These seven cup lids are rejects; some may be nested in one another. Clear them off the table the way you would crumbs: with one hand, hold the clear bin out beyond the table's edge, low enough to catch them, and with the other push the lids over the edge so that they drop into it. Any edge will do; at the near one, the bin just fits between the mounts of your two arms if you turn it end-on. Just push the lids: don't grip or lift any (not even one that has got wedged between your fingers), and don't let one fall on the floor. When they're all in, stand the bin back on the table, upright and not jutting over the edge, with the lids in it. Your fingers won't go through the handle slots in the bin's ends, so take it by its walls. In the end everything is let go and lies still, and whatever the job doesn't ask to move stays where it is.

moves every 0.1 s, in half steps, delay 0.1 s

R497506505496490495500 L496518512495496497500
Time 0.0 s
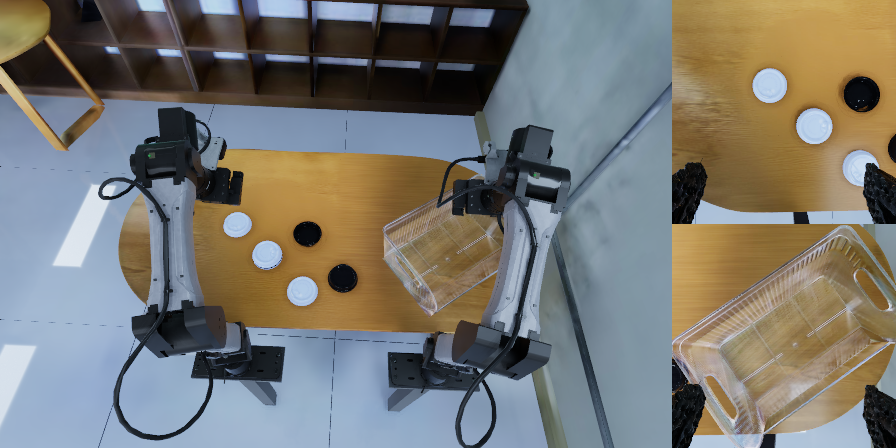C558 R579662365503587549600500493094 L442664371502589545600501494094

R495514510494480489500 L493536523491492497500
R491522518490468482500 L489556537485488494491
R488528521488458477500 L486568547484486495491
R489532525485454473494 L481568551484484495491
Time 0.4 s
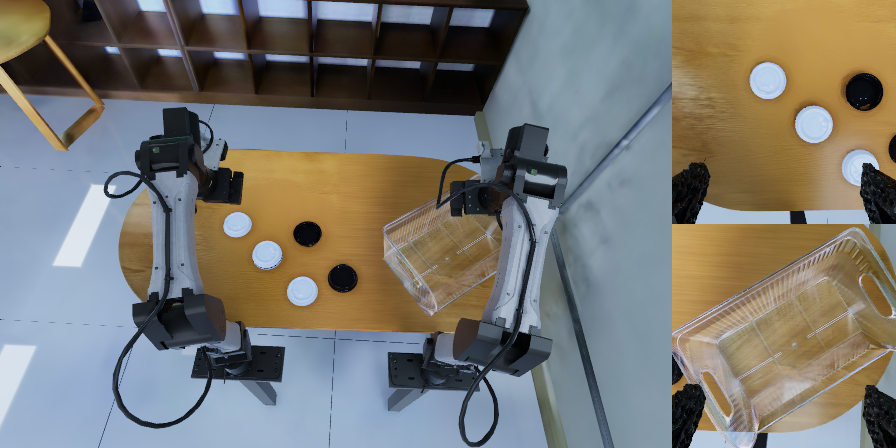C558 R577663366502588547600497503094 L441670373503592539600499496088

R493534523486452471494 L482564552484482497495
R494534525486450471494 L481564551486480496492
R496532525487448473500 L481566551484480497494
R494532527487448473500 L480566549485480499492
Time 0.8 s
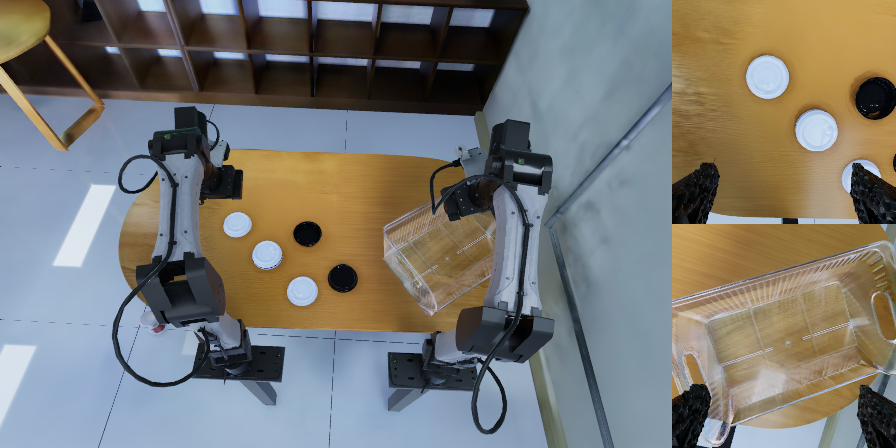C558 R575668369501592540596487526087 L440680381503596529600496503078

R495532529487446475500 L480568549485480499495
R493528530489446474495 L479564549485480499492
R493526530490446476495 L479562549485480499494
R492526528490444476495 L479558551485480501492
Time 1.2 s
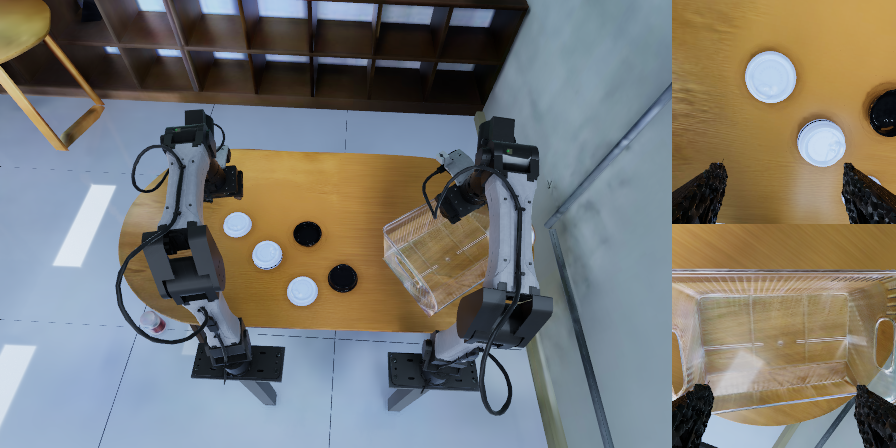C558 R574674373501594533584481551083 L438693388503598518599495511068

R492526528488444477500 L478554554488478502495
R491524530489444478500 L477552552488478502492
R491522530489444480500 L477554552486478503495
R491518530491444480495 L477558550484480503492
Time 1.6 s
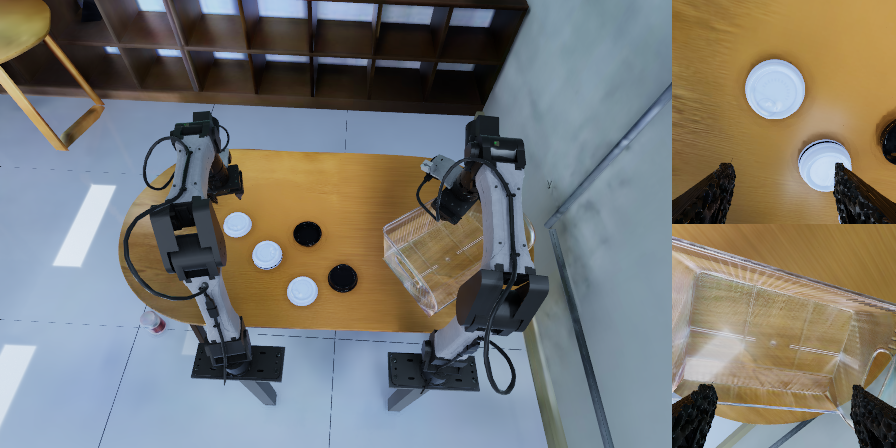C558 R572679376502597526566479572080 L436703395503600510598496520059

R491516528492442482495 L478560547482480502495
R491518530490442482495 L479558539482480502493
R491520530491442484500 L481554532482480502495
R491522528489442485500 L486534509484486503500
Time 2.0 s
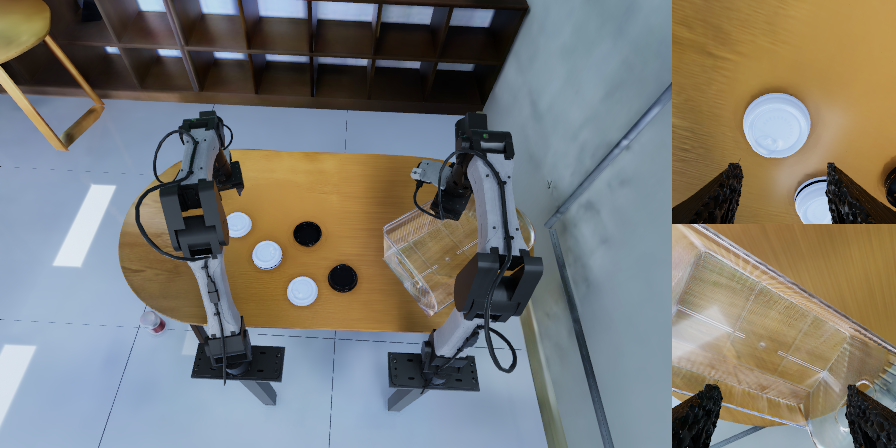C558 R570684380502598521543480588074 L434713405502600504596497528050

R489522525487442485500 L489516493486490503500
R487520525487440485495 L492502482488494502500
R489522523485440488495 L492498484488494502500
R487524519484440489495 L494500483488496502500
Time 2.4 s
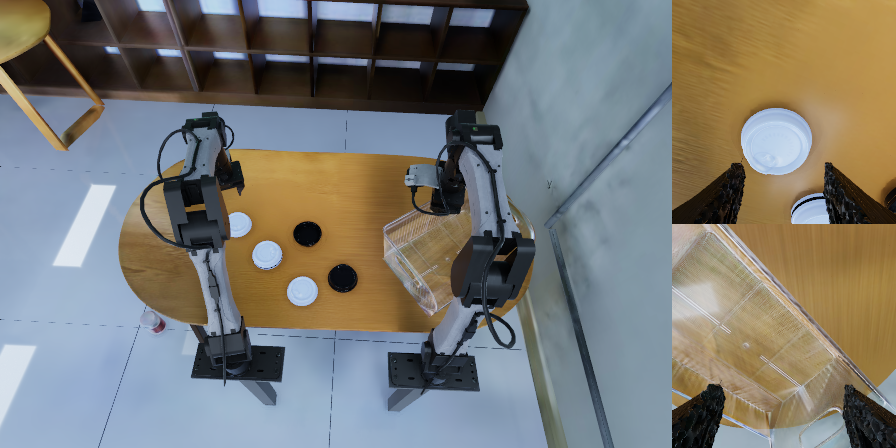C558 R568688385503599516517483597070 L433716408501600502595498532049

R489526516484442489500 L494502483488496502500
R487526513482440489500 L496506480490498501500
R486526509480442492500 L497506484492498501500
R492518503483456493500 L497502491
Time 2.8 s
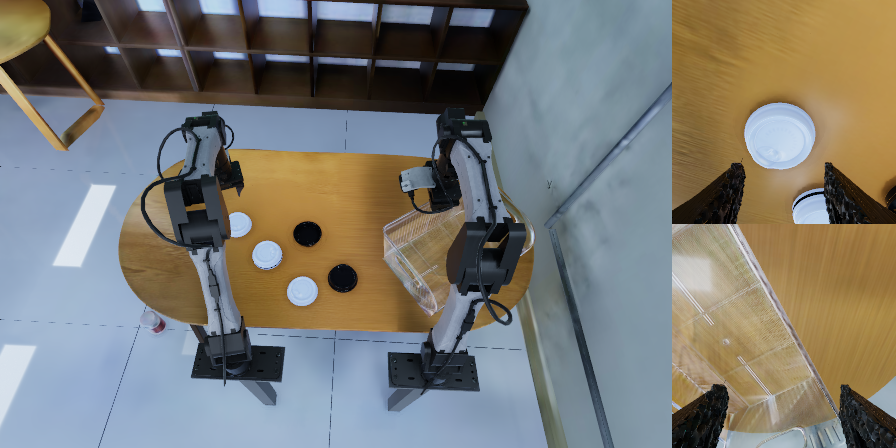C558 R566692390503599513489488599067 L432716407500600499594500533049

R492516494481460494495 L498502494
R492514490481464494495
R492516490482464496500
R493516485480470496500
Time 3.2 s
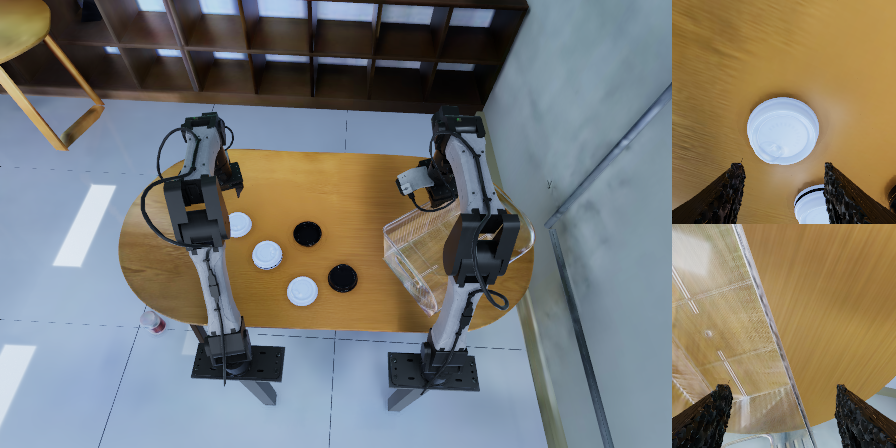C558 R565695394503599511471490595062 L432716406500600497594501534049

R492516484480472496500
R491516486480470496500
R491516484480470496500
R494512481480478496500
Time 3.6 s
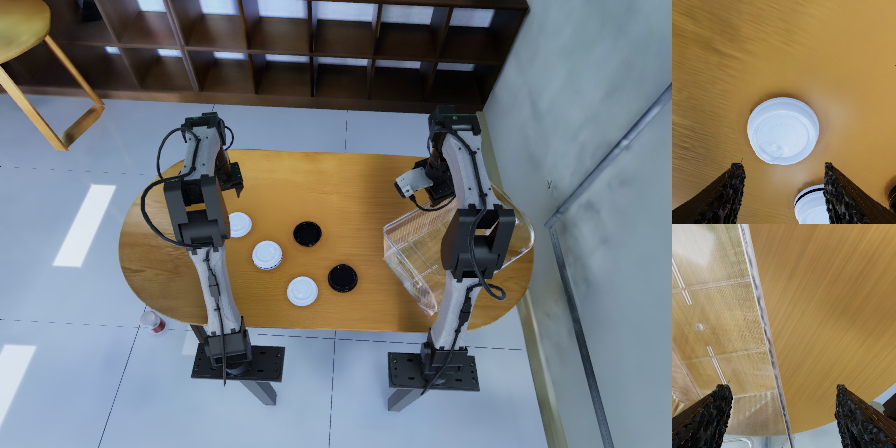C558 R565697396503600509459493591062 L432716406500600497594501534049

R496508476482484497500
R497504473484490497500
R497504472484494497500
R497504472484494497500
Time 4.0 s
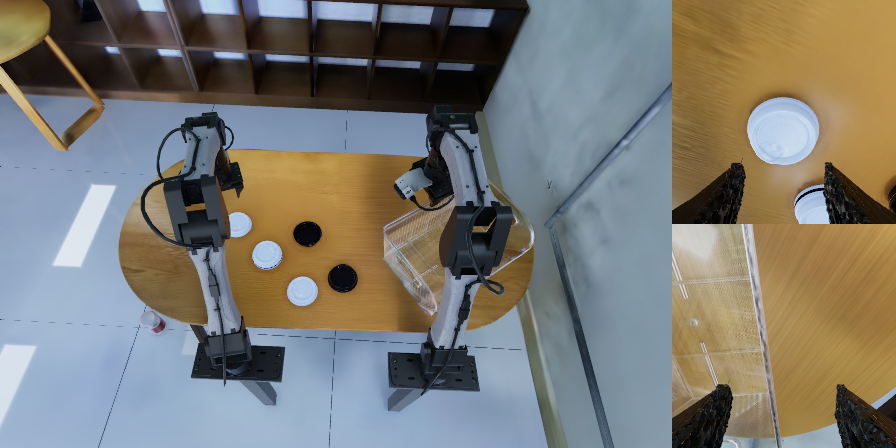C558 R564698396503600508454495589062 L432716406500600497594501534049

R497504472484496497500
R498504475487496498500
R500504481489498499500
R502502487491500499500
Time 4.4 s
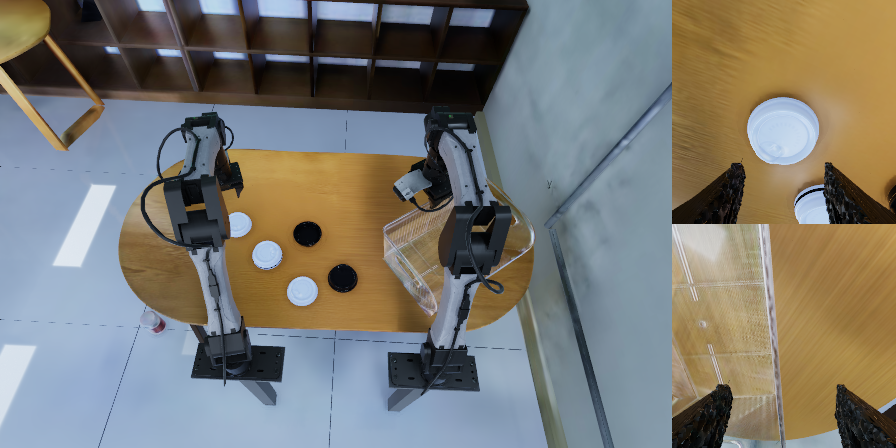C558 R564698394504600504452499588062 L432716406500600497594501534049

R502502493
hold
hold
hold
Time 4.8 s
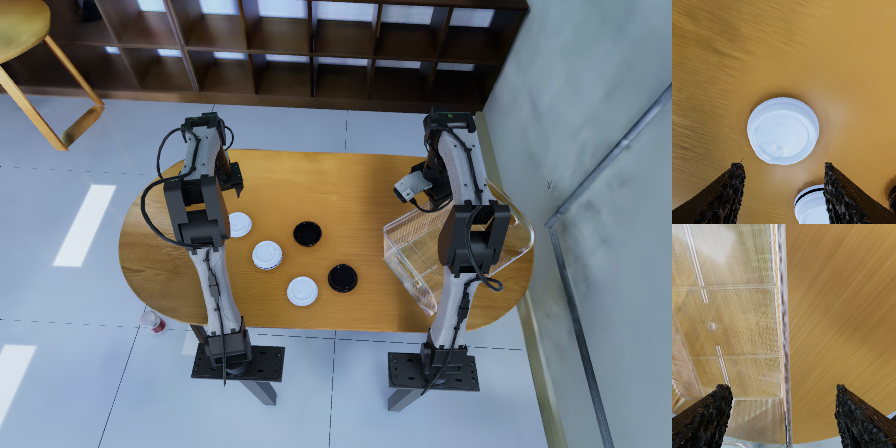C558 R564698393505600500452502588062 L432716406500600497594501534049

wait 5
R500520500496500501492
R500540500492500501492
R500560500487500500489
R502576499484500501492
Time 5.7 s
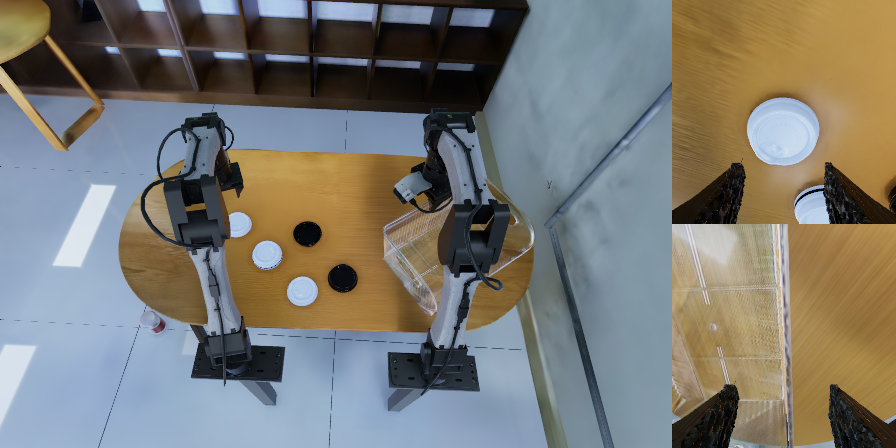C558 R564700392505600498452504588053 L432716406500600497594501534049

R501574504490500501489
R501566508496500501493
R501554510503500501490
R502546512504500501493
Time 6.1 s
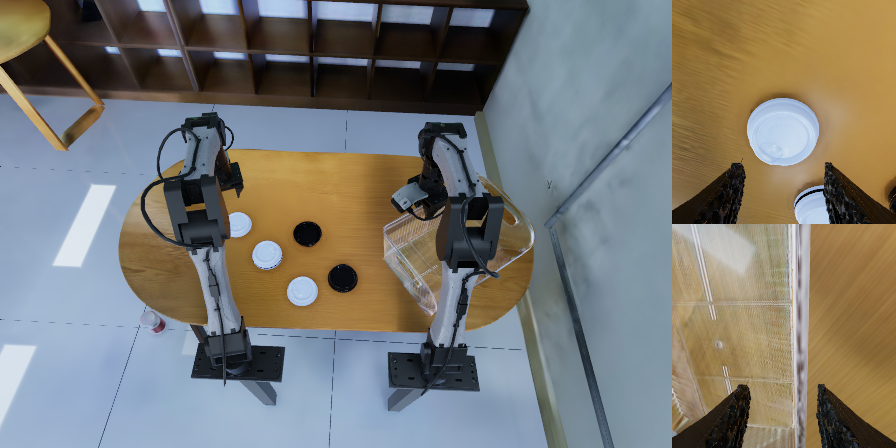C558 R564710390505599489452512587040 L432716406500600497594501534049

R503534514506500500462
R501522515507500502466
R501514515507500502488
R503514508
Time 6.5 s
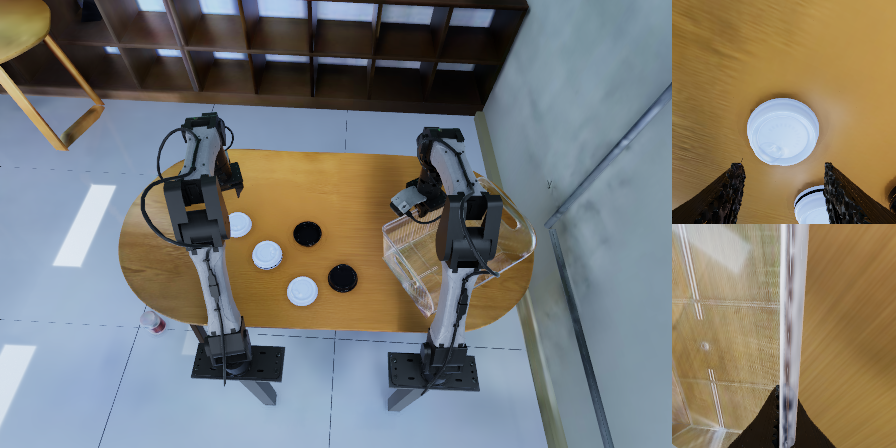C558 R564713391505599490451511586003 L432716406500600497594501534049

R503514508
R503514508
R503494508506502500498
R503474508509502501498
R503450508513502500498
R503426508515502501498
R503426508515502501498
R504434501512502498498
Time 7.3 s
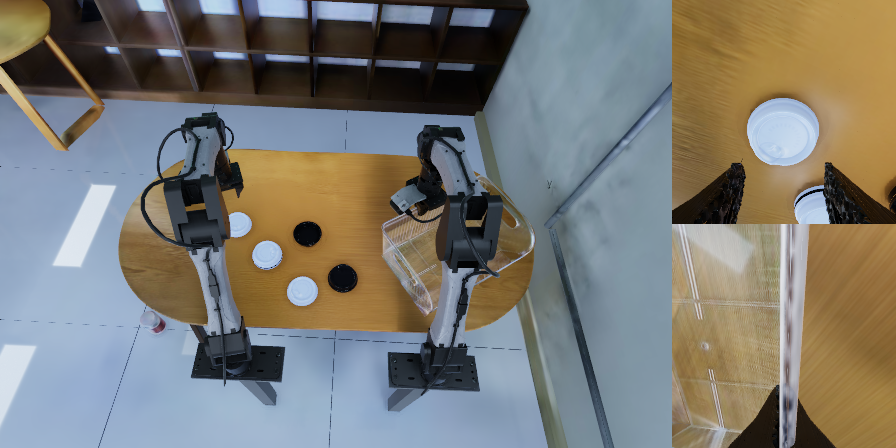C558 R563711393503600493451508587003 L432716406500600497594501534049

R508450485
R508454480
R508454480
R508454480
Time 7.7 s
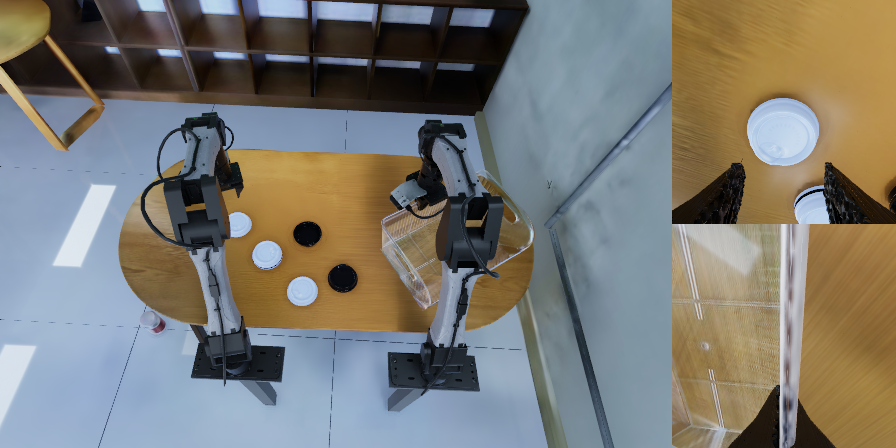C558 R563709395503600496451505587003 L432716406500600497594501534049

R508456480
R508462485
R507470489
R507486496
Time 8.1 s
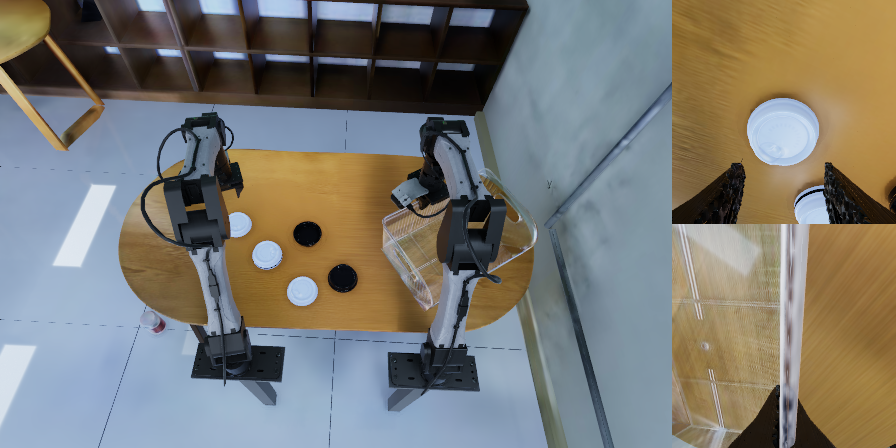C558 R563705393503600496451505587003 L432716406500600497594501534049

R506500500
R505508503
R503508503
R501508504
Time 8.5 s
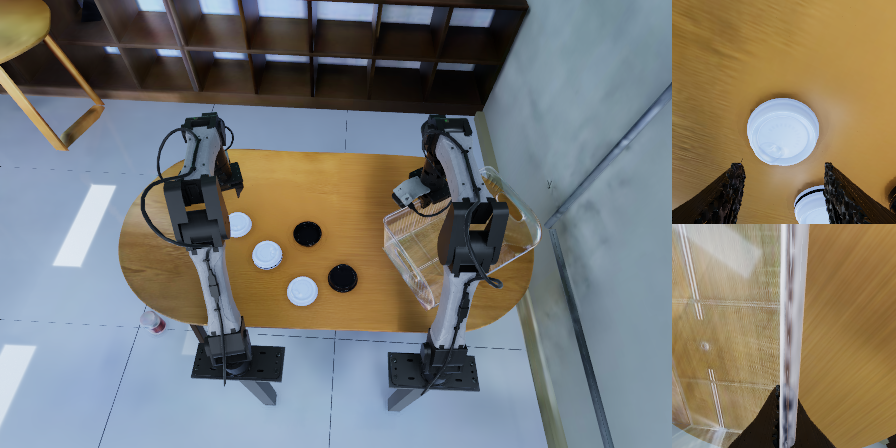C558 R564703392504600497451505587003 L432716406500600497594501534049

R501508504
R501508504
R501508504
R475508496498494501498
R449508487498488501498
R427508478496482501498
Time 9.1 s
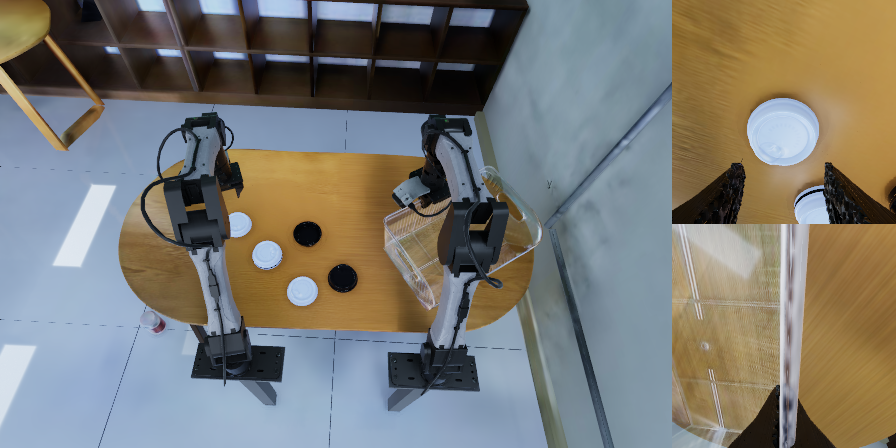C558 R563703392505600497451505587003 L432716406500600497594501534049

R408506470496478501498
R407498468499480503498
R413492466501482504498
R418492462501482504498
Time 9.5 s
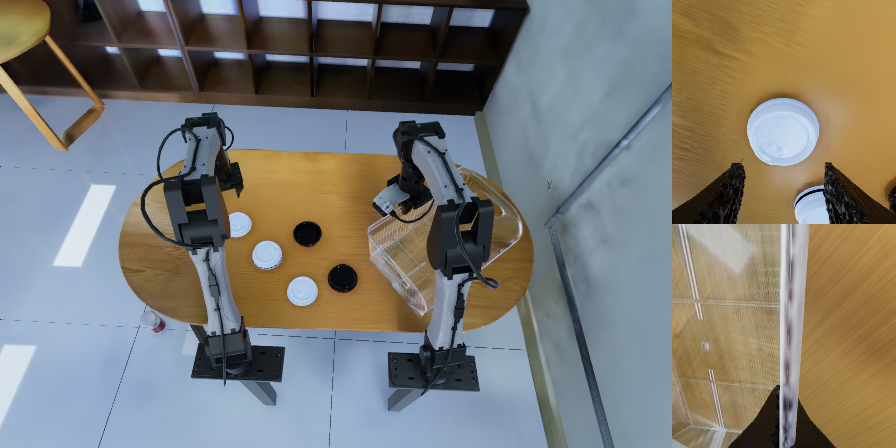C558 R550705388506600494441509580003 L432716406500600497594501534049

R419494460501482502498
R417496458499482503498
R418498456499482503498
R422498450499482503498
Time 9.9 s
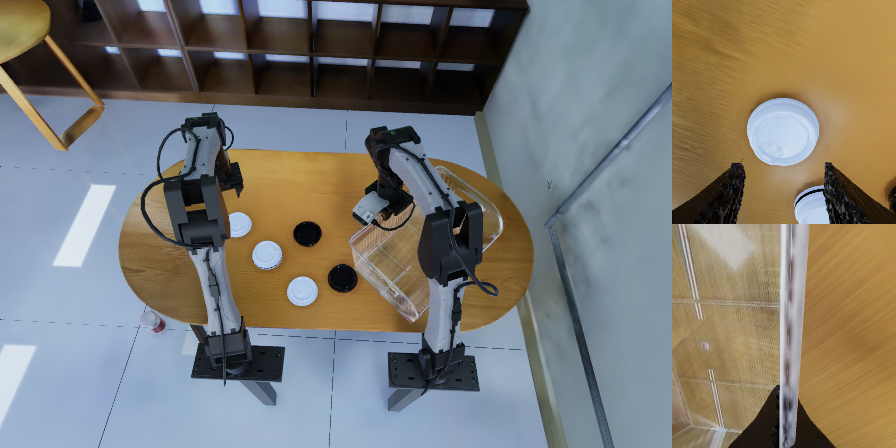C558 R536704382507600494432509572003 L432716406500600497594501534049

R425498447499482503498
R427496444499482503498
R427496444499480503498
R429498439497480503498
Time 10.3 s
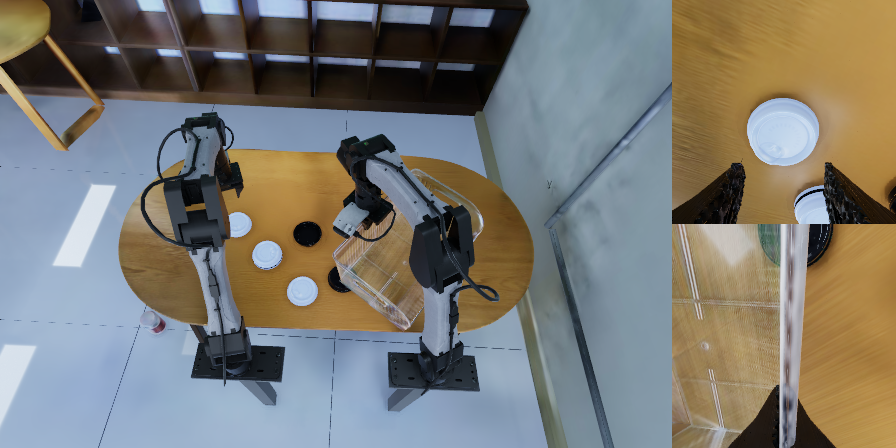C558 R524704375509599495424510564003 L432716406500600497594501534049

R430500437497480503498
R434500434497482503498
R435498431497482503498
R437498430497482503498
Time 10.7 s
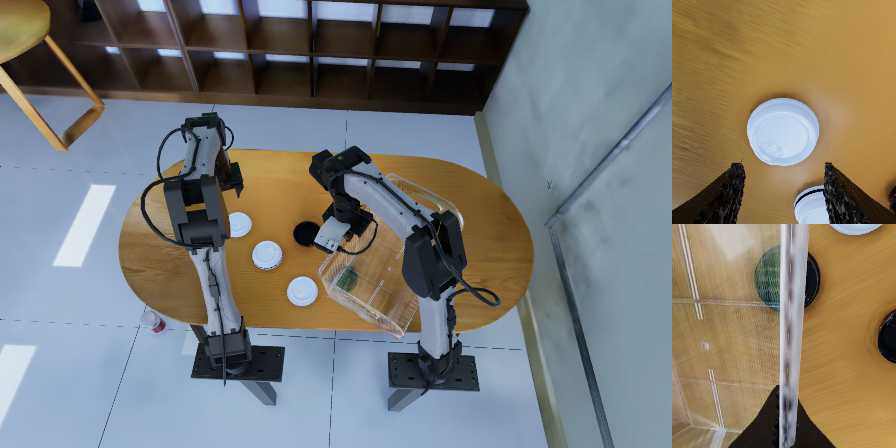C558 R513704366510599496416511554003 L432716406500600497594501534049

R438498428497480503498
R443500424497480503498
R444500422497480503498
R448500420497480503498
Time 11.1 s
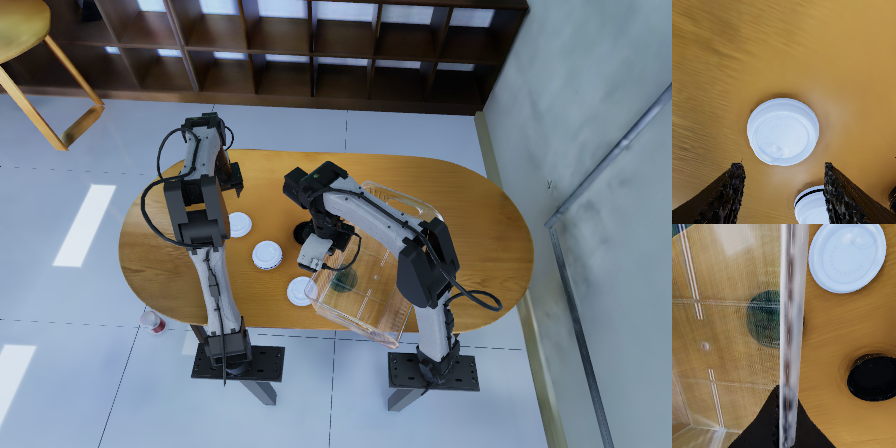C558 R502704356511599497410511542003 L432716406500600497594501534049

R448500420497480503498
R450500420497480503498
R452500419497482503498
R456500418497482503498
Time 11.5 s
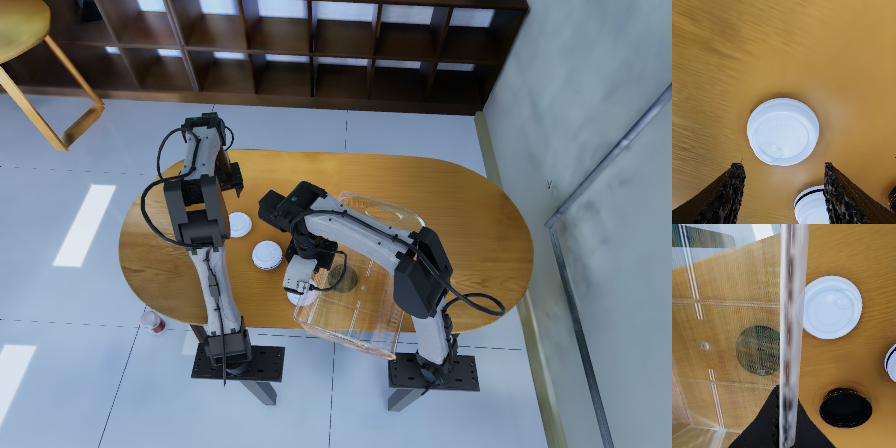C558 R493704344511599499405511530003 L432716406500600497594501534049

R459500415497482503498
R461500414495480504498
R463500413495480504498
R466500412495482504498
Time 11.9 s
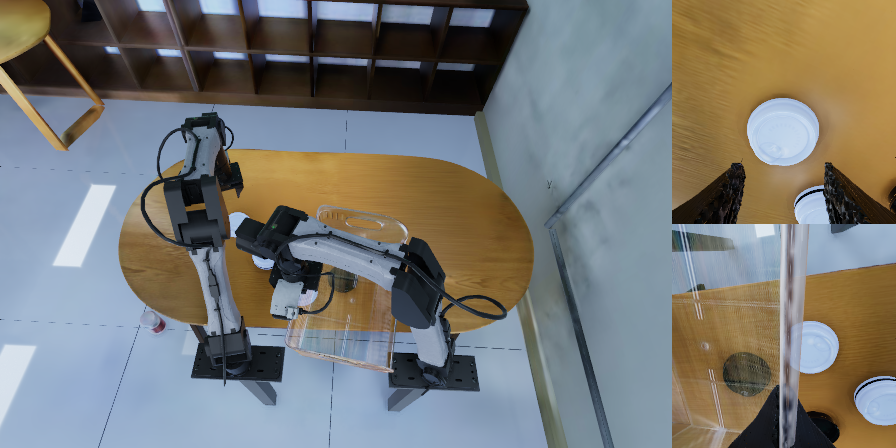C558 R486704332511599501402511518003 L432716406500600497594501534049

R468500410497482503498
R473500406497486503498
R477500406495488504498
R482500407495494504498
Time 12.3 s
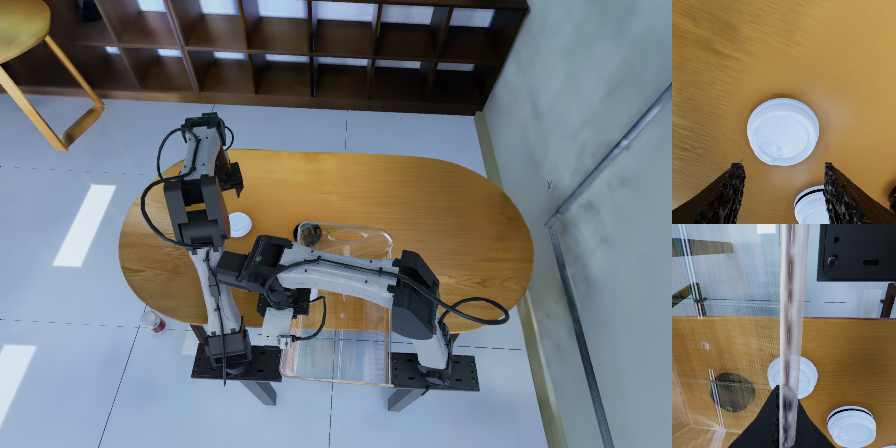C558 R481704318511599503401510507003 L432716406500600497594501534049

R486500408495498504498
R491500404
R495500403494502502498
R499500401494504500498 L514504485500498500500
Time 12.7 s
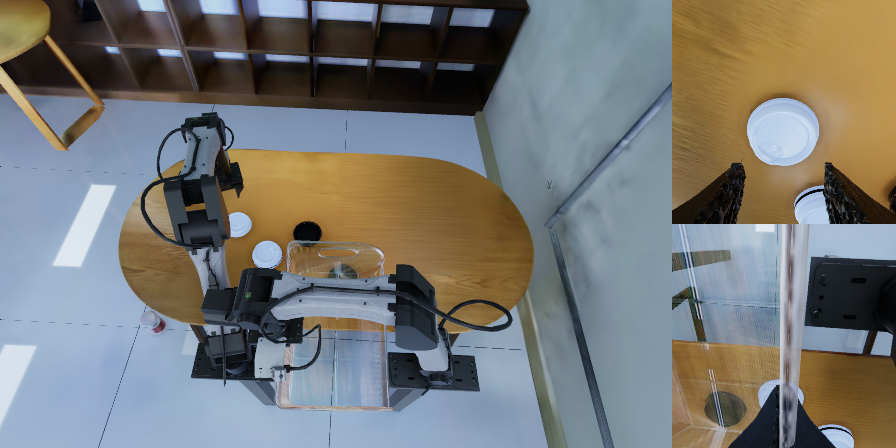C558 R478704304510599504400509502003 L432716406500600497594501534049

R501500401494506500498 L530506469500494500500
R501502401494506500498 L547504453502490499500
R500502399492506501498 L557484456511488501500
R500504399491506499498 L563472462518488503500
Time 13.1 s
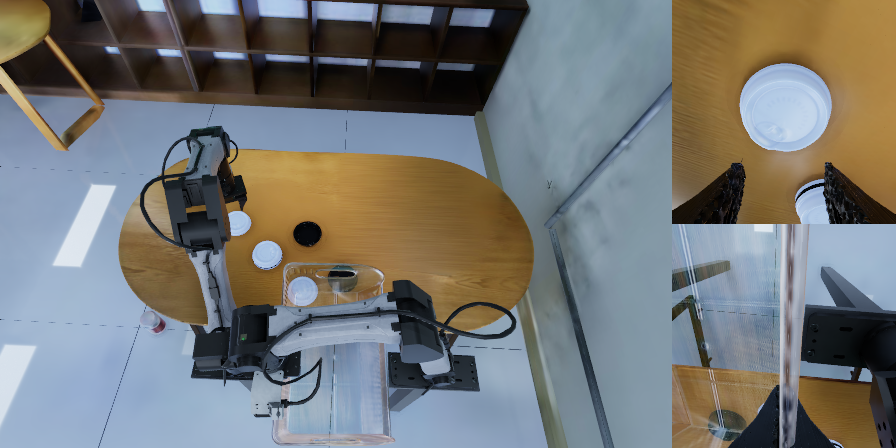C558 R478704290509599506400509502003 L435723397501599489593503536049

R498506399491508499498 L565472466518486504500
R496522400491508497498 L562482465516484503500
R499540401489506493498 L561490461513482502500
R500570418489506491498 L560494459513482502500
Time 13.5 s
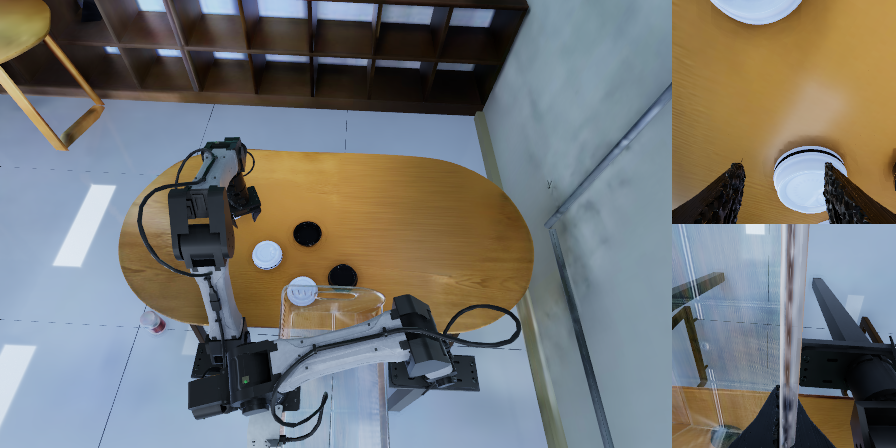C558 R478702276505600506400505502003 L446722388501600492591503540049

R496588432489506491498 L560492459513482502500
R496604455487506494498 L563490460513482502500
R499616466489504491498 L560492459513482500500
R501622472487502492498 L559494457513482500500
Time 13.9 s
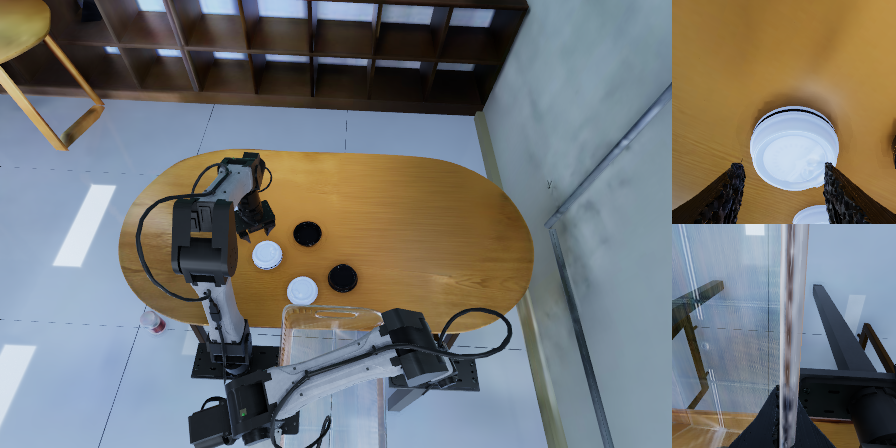C558 R477711270505600507400505504003 L455724378500600492589504546049

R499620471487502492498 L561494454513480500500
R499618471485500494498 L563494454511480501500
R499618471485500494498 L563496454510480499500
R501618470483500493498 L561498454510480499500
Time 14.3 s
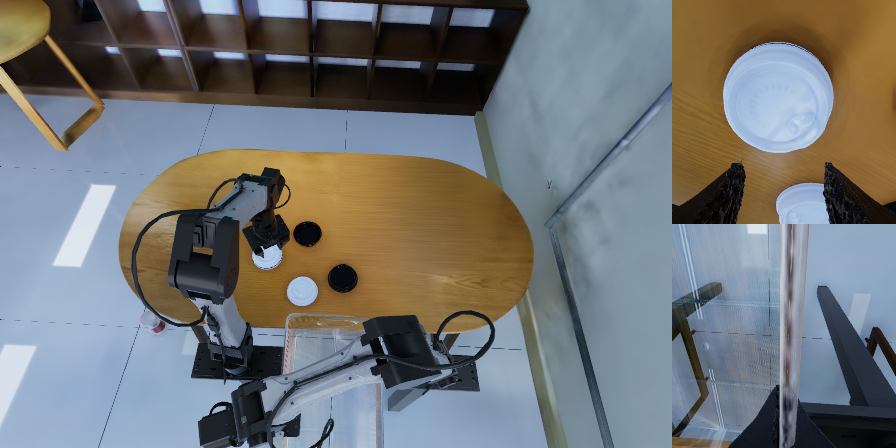C558 R477726270506600508400506505003 L465725368499600493586504551049

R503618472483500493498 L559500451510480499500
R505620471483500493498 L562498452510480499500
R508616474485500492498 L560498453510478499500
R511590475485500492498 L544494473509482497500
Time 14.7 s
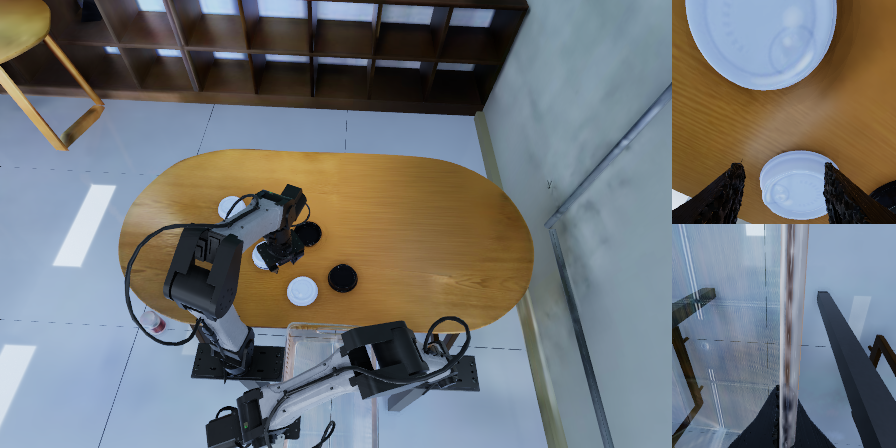C558 R476741270506600507400506505003 L474727357499600493583505556049

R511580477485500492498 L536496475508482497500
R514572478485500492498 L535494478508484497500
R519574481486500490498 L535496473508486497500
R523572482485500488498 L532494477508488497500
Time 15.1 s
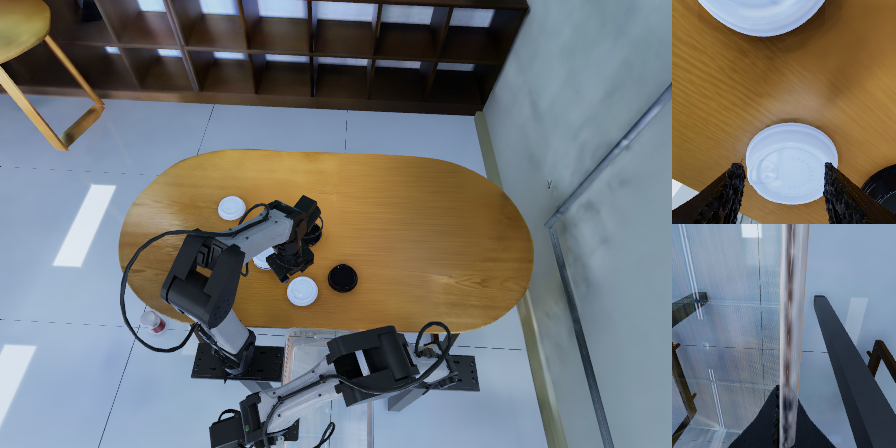C558 R475749269504600506400504505003 L479728352498600494580505560049

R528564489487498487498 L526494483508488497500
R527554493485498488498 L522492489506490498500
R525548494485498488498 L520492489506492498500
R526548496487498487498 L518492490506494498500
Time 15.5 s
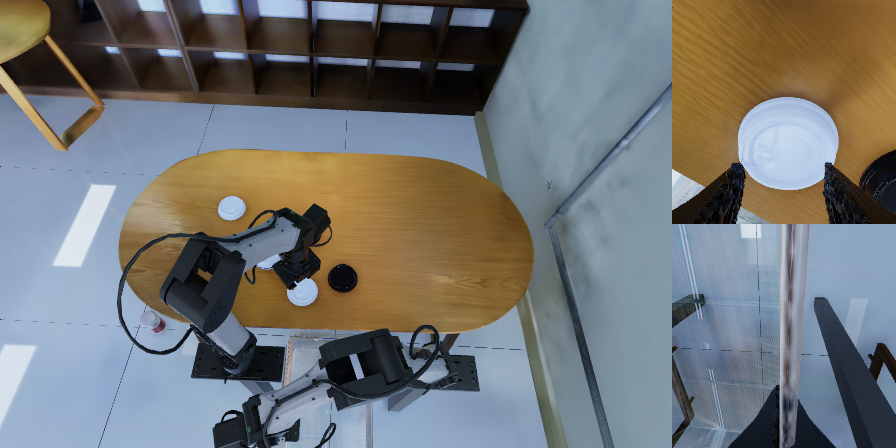C558 R475754269504600506400504505003 L483729349498600495577505563049

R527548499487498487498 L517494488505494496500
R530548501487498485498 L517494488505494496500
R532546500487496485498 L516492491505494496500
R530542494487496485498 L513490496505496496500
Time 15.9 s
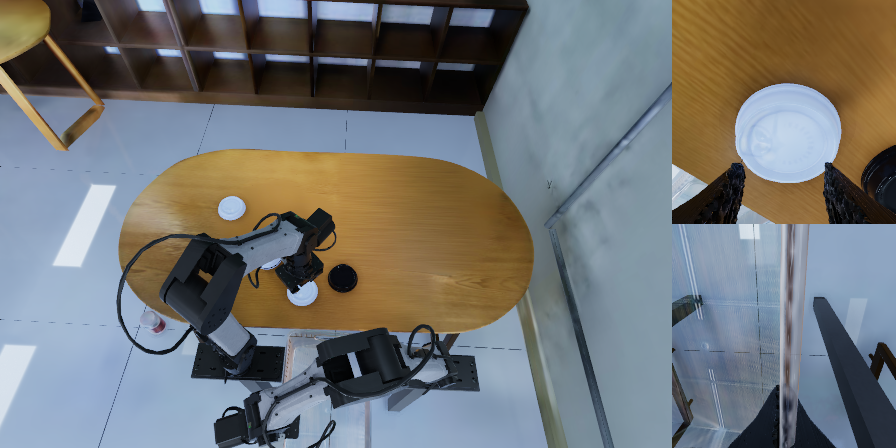C558 R474756271504600505400504506003 L485729346498600495576505565049

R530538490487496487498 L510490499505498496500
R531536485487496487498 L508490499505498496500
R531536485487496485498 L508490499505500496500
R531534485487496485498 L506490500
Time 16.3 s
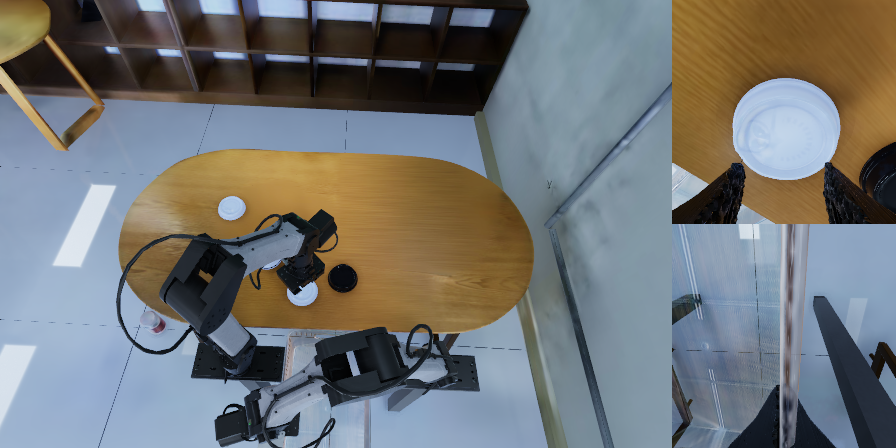C558 R474757272504600505400504506003 L486729346499600495575504566049

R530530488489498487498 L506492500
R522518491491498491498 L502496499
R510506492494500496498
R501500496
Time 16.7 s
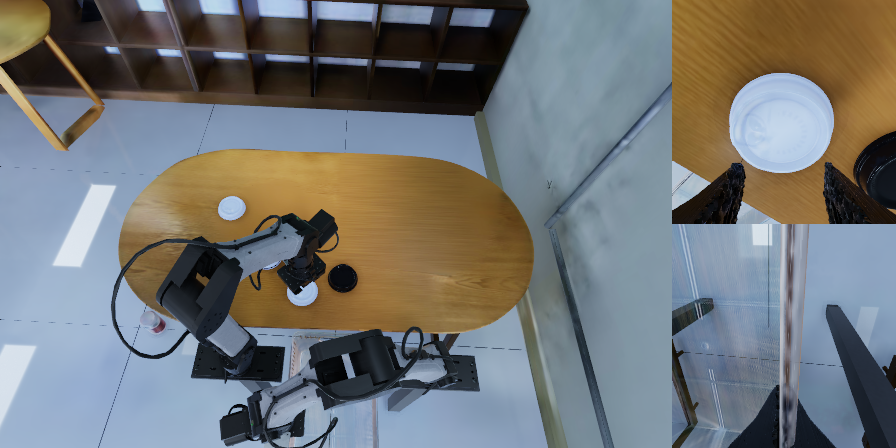C558 R478761271510600502401510504003 L486728346500600497575502566049

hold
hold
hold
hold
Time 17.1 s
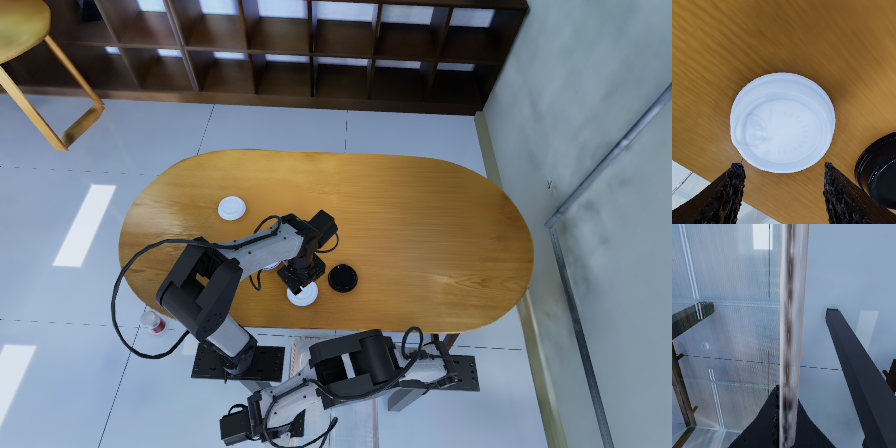C558 R478761270510600500401510503003 L486728346500600497575502566049

L491498511500498500500
L482498521
L463502540500496500500
L446504558
L460504549500500500500
L463514552
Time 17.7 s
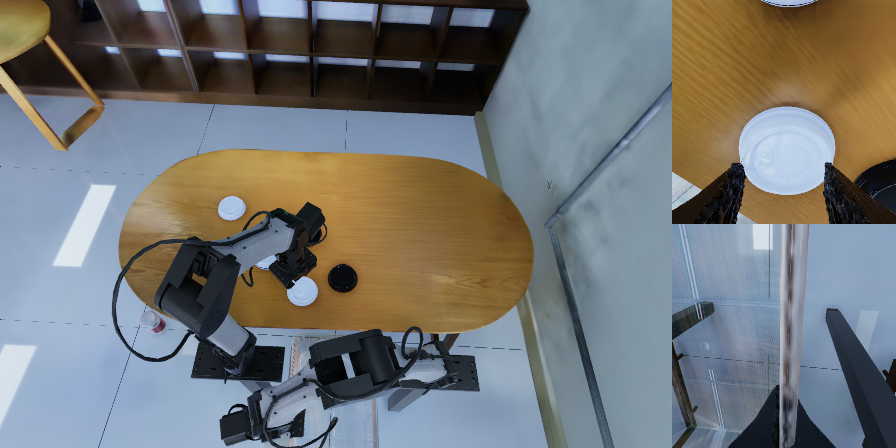C558 R478761270510600500401510504003 L480728351500600497571502571049

L463522561500506500500
L465522560
L470526556
L479530549502508499500
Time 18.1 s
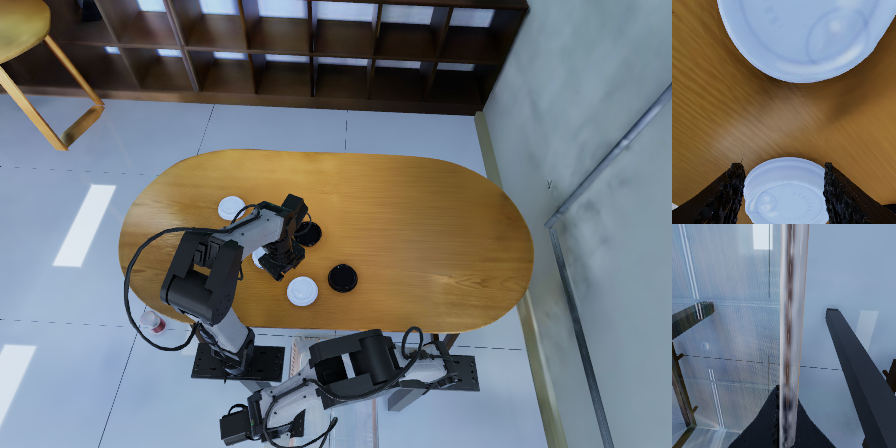C558 R478761270510600500401510504003 L473732357500600496569503572049

L490530539502508499500
L495528529502506499500
L511516513504508499500
L518512498502508499500
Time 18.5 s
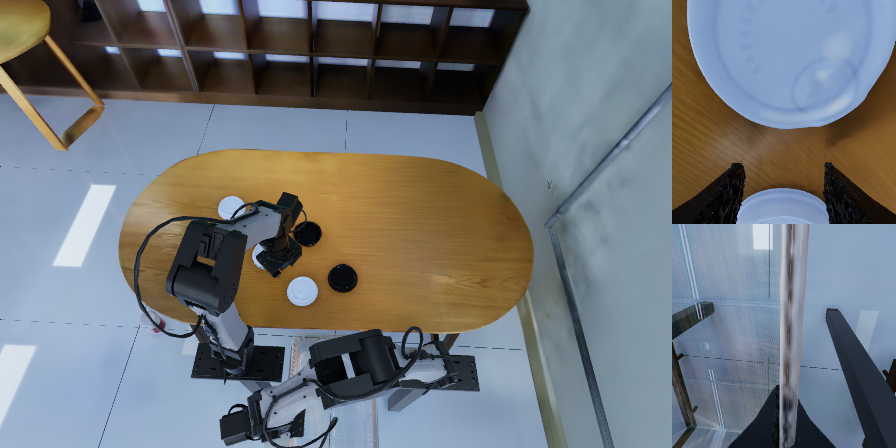C558 R478761270510600500401510504003 L471735361501600497570501571049

L530510477500508500500
L544508460498508501500
L551504451500510500500
L555498450502512499500
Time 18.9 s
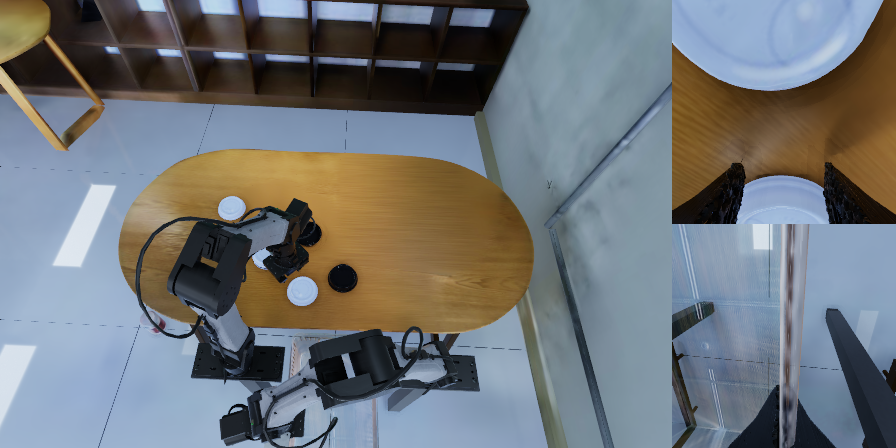C558 R478761270510600500401510504003 L477737356500600497575502567049

L557498449502518499500
L556500447500526500500
L552500442500526500500
L547500438500522500500
